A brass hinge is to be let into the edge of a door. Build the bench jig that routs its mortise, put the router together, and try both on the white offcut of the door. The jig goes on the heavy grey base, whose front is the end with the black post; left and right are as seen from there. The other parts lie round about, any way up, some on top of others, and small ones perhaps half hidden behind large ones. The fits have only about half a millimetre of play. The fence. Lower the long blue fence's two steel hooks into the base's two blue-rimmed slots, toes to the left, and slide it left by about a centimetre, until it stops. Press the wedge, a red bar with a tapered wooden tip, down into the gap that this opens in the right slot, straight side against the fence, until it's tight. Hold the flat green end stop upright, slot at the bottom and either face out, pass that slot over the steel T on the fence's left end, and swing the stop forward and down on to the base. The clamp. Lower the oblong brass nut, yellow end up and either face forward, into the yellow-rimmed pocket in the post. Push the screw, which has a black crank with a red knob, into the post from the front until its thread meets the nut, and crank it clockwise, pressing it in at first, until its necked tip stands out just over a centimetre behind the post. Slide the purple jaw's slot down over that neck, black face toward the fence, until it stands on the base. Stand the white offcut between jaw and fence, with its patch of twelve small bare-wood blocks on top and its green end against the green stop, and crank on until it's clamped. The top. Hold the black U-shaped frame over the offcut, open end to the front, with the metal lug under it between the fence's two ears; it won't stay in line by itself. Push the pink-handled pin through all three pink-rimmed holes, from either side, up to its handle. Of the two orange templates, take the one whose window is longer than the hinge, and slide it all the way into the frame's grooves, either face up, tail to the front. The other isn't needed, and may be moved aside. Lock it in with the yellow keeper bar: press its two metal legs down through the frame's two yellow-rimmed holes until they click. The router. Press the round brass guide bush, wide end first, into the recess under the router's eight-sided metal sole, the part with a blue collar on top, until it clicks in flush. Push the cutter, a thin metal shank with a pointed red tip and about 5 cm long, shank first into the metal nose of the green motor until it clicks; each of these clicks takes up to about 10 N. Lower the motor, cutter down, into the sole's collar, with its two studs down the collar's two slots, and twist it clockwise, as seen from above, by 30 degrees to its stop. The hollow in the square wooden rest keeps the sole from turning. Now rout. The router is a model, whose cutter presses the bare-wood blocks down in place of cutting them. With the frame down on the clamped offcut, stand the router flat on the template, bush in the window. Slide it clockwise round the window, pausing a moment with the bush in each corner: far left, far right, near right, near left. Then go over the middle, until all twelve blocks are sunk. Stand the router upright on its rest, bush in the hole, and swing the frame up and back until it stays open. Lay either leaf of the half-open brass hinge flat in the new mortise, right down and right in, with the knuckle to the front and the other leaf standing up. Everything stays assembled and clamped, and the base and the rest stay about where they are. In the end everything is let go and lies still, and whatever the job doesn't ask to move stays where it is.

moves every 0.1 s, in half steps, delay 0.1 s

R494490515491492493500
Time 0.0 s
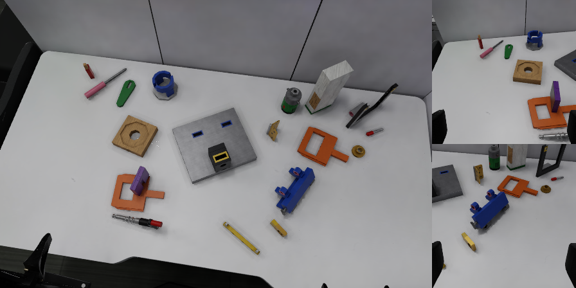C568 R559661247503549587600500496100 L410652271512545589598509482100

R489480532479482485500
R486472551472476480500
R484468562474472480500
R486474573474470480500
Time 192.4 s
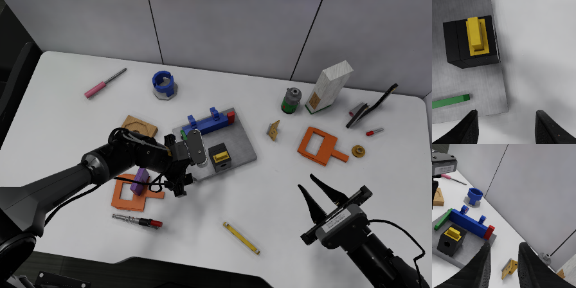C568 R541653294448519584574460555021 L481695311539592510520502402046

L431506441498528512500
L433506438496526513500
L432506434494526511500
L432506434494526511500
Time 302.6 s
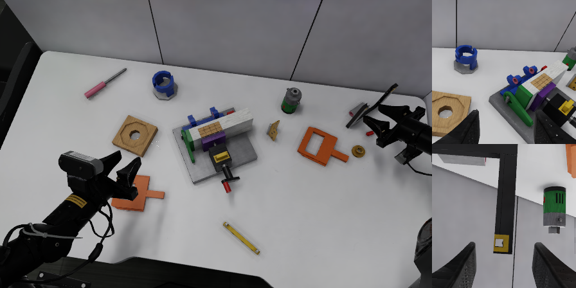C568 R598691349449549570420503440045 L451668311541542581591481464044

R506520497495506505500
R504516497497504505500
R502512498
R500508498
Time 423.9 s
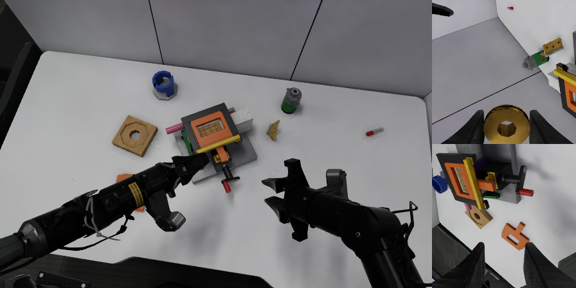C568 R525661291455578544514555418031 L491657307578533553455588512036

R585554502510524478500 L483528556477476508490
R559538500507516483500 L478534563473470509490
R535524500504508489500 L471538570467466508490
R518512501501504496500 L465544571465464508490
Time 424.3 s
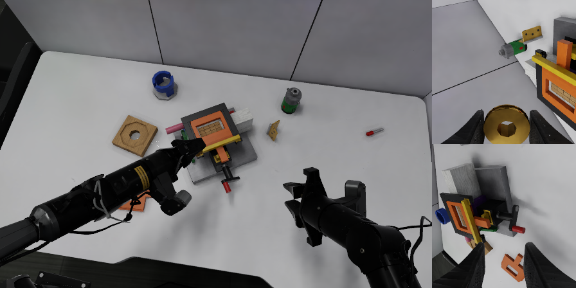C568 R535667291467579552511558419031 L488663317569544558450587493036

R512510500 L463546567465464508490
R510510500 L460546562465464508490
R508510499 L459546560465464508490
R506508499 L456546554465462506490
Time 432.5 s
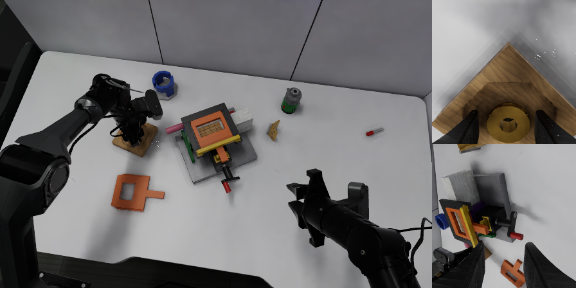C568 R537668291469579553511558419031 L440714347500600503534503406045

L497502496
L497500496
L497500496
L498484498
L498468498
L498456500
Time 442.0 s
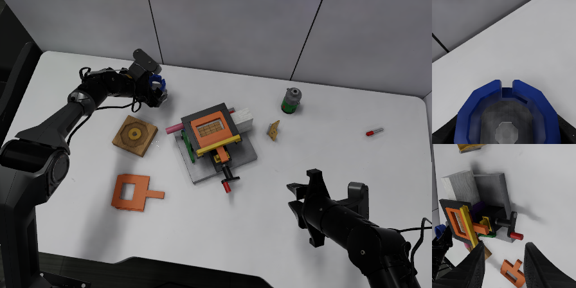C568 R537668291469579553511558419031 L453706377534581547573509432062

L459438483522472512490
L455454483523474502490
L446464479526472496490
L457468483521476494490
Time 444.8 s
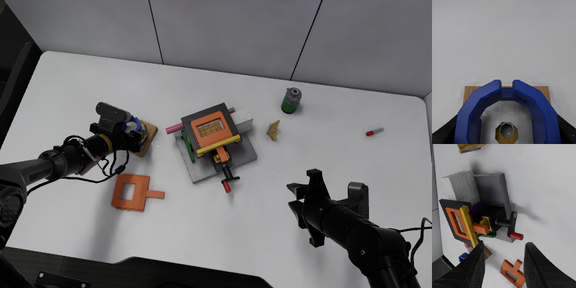C568 R537668291469579553511558419031 L440707347527571565591502459062

L500494502
hold
hold
hold
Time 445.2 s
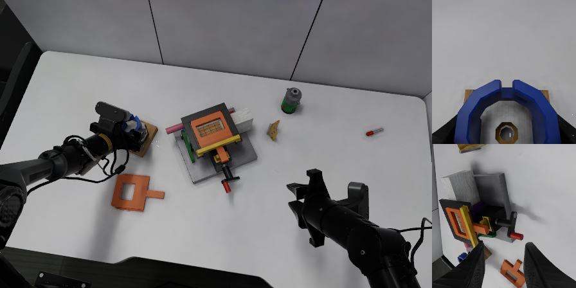C568 R537668291469579553511558419031 L440707347528570566592501460062

hold
hold
L502502502
L504508501
L504508501
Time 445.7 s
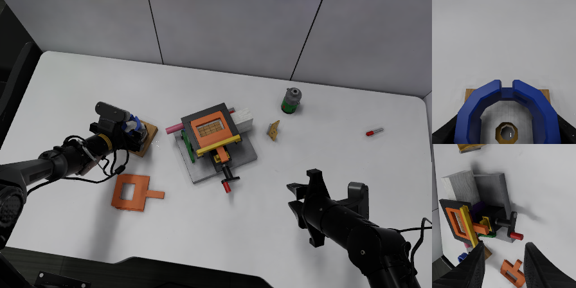C568 R537668291469579553511558419031 L440707348527570566592502460062

L502510502
L504514499
L504516497
L504514499
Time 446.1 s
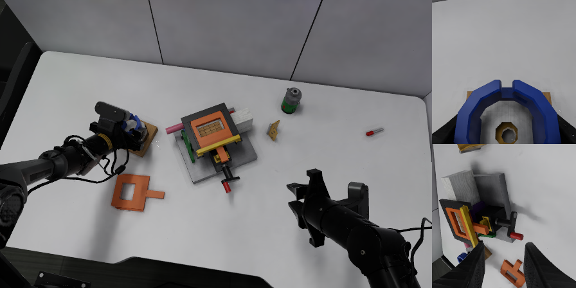C568 R537668291469579553511558419031 L440707348527569567592502461062

L504512499
L506512499
L506510497
L506508497
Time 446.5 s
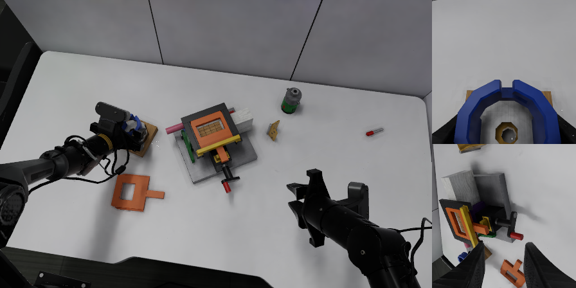C568 R537668291469579553511558419031 L440707348527570567592502461062

L503508495
L499508496
L498508498
L498506500
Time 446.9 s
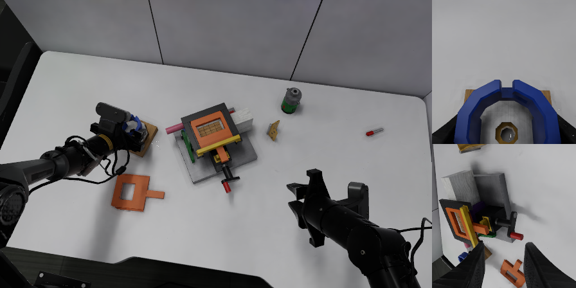C568 R537668291469579553511558419031 L440707348527570566592502461062

L502508500
L502506500
L502506500
L502506500
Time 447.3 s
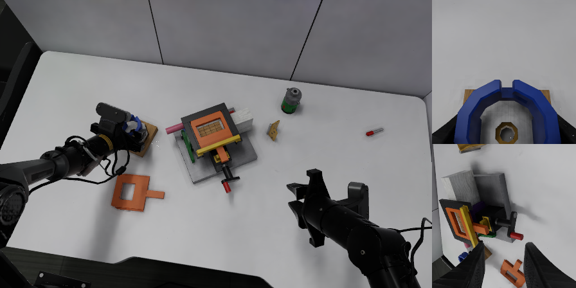C568 R537668291469579553511558419031 L440707348527570566592502460062

L502506500
L502506500
hold
hold
hold
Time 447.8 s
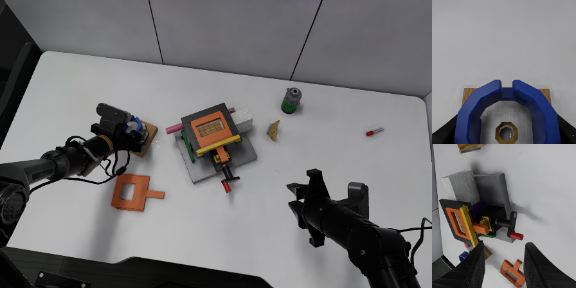C568 R537668291469579553511558419031 L440708348527570566592502460062

L500502502
L502504500
L502504500500502502490
L500502502
L502502500
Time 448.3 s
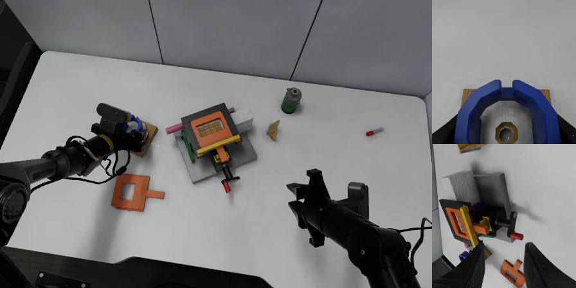C568 R537668291469579553511558419031 L441708348528570566592501460062

L504502497
L501500496
L499500496
L497500496
L495500497
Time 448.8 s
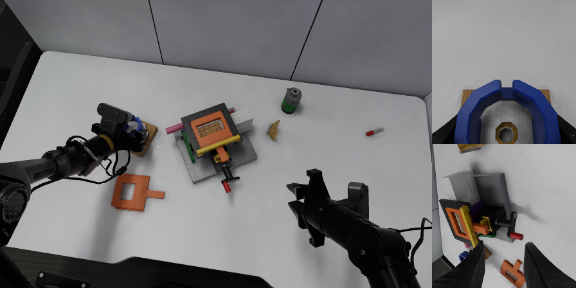C568 R537668291469579553511558419031 L441708348528570566591502460062

L496502499
L498502498
hold
L500500498
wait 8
L498502498
L497504496
L499506496
L499506496
L499506496498500500490
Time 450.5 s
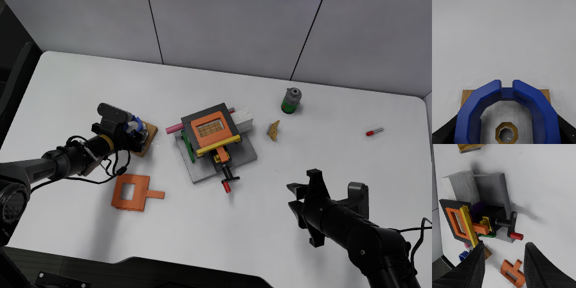C568 R537668291469579553511558419031 L441708348528570566591502459062

L497508496
L497508496
L497508496
L499508496
L499508496
L499508496
L499506496
L499506496
L499506496
L499506496
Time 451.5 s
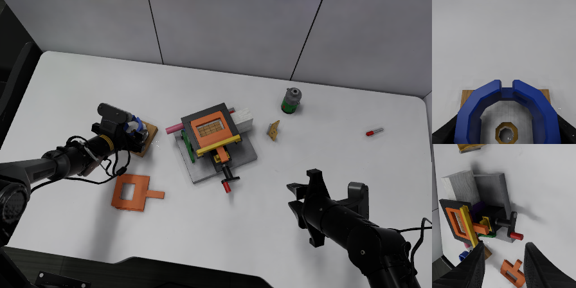C568 R537668291469579553511558419031 L441708348528570566591503459062

L498506498
L498506498
L500504498
L500504498
L498504498
L498504498
L500504498
L500504498
L500504498
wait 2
L500496502
L503490504500498498490
L500490502
L498492502
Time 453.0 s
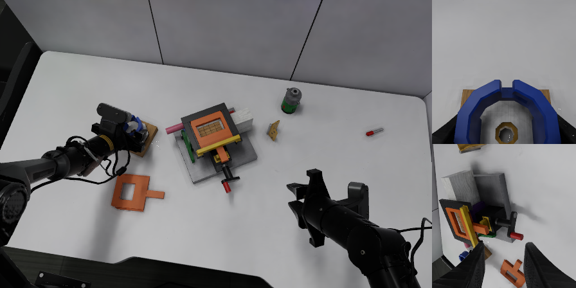C568 R537668291469579553511558419031 L441708348528569566592501460062

L498492502
L498492500
L500494500
L500494500
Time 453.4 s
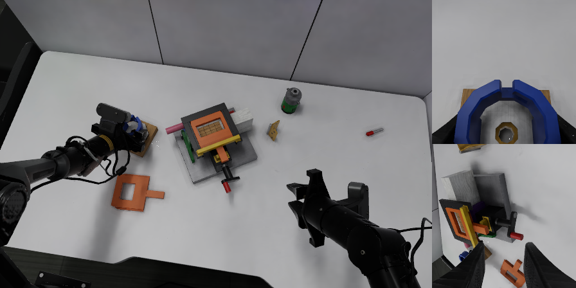C568 R537668291469579553511558419031 L441708348528570566592501460062

L500494500
L500496500
L500496500
L498496500
L498496500
L500496500
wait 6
L498498498
L498500498498502502490
L497506496
L497512494496500503490
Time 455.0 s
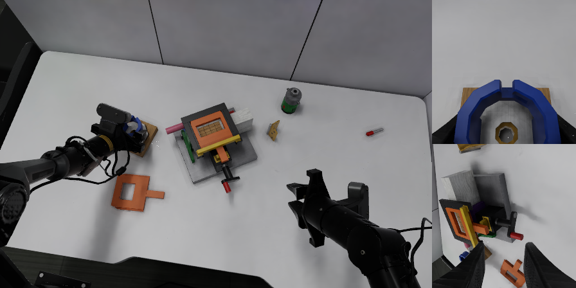C568 R537668291469579553511558419031 L441708347528570566591502459062

L495514495494498503490
L494518491492498503490
L492522489492496503490
L490526488490496504490
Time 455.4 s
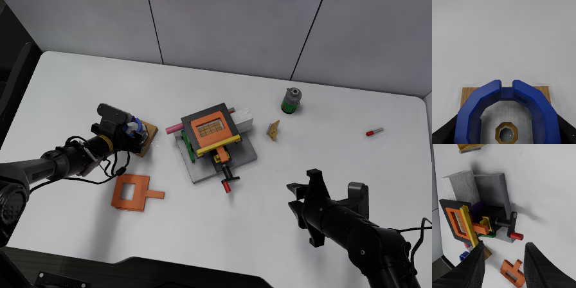C568 R537668291469579553511558419031 L441708347528570565591503458062

L487530484488496504490
L486534480487496504490
L486538478485496505490
L484542474485496507490
L481546473483496507490
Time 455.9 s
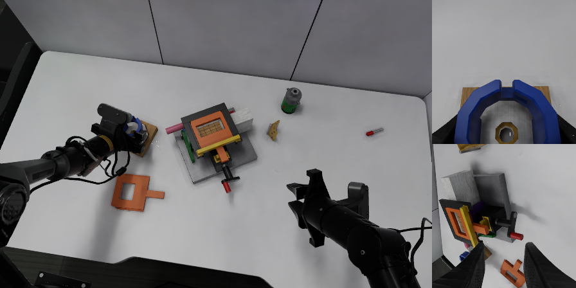C568 R537668291469579553511558419031 L441708347528570565591503458062

L481552469481496509490
L481550469481496507490
L478552467479496510490
L478556463477496510490
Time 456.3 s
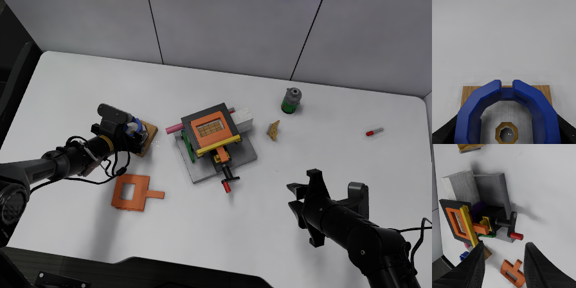C568 R537668291469579553511558419031 L440709347527571565591503459062

L475560460475496510490
L472562456475496510490
L472564454476496512490
L469568450474496513490
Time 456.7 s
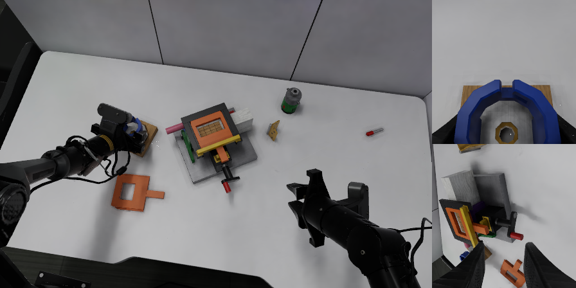C568 R537668291469579553511558419031 L440709347527571565591503459062

L467572447472496515490
L464574443470496515490
L463578439468496516490
L461580436466496516490
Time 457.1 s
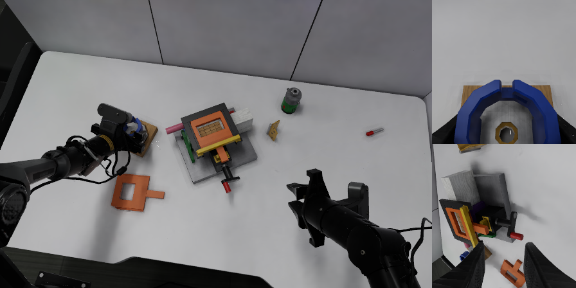C568 R537668291469579553511558419031 L440709347526571565591503460062

L458584432465496518490
L458586430465496518490
L455588426463496518490
L453590423461496521490
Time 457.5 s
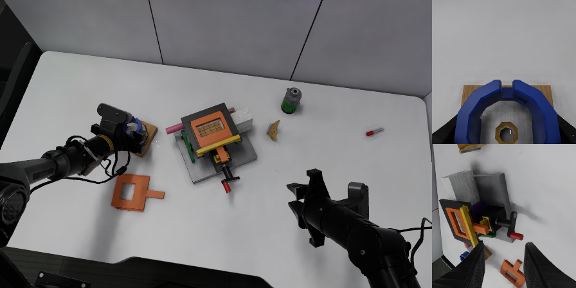C568 R537668291469579553511558419031 L440709347526572565592502460062

L452592417459496521490
L449594413459496521490
L449596411457496521490
L446598408457494521490
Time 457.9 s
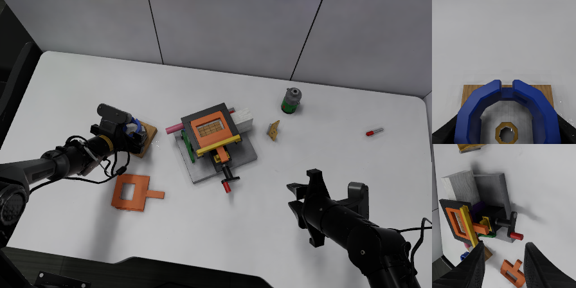C568 R537668291469579553511558419031 L440709346526572564591503460062

L444600406455494524490
L446600406455494524490
L446600408457496521490
L446600410457496521490
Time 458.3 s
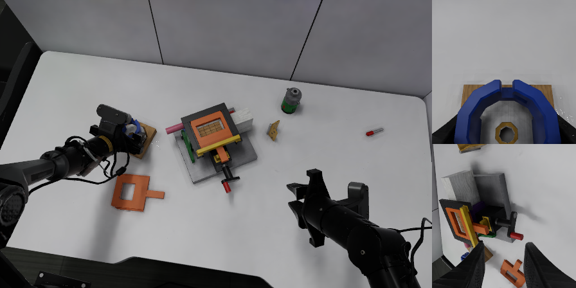C568 R537668291469579553511558419031 L439709346525573563592503460062

L446602406455494522490
L446602406455494522490
L446602406455494522490
L446602408455494522490
L446602408455494522490
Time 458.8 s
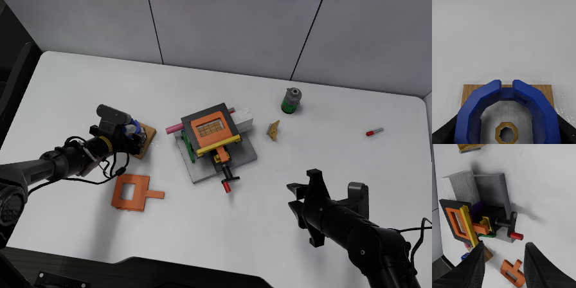C568 R537668291469579553511558419031 L439709346525573563591503459062

L446602408455494522490
L446602408455494522490
L446602408455494522490
L446602408455494522490
